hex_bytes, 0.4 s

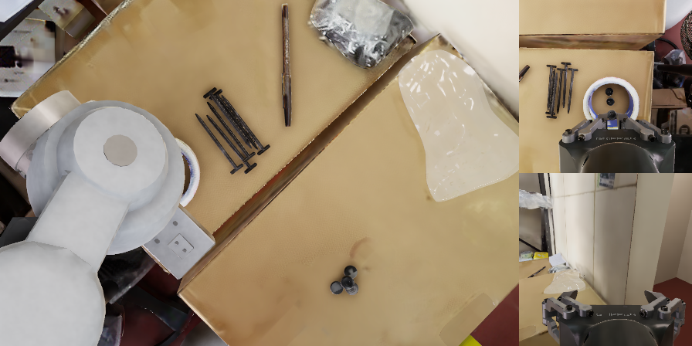R 491 540 -181, -24 28 93, 97 -1 25, 102. L -80 657 -20, -1 100 0, -71 -1 -70, 15. Camera 720, 7 100 -4, 100 -7 0

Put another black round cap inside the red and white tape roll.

8008008008008008000007F57FB9398037FD7FEFFF
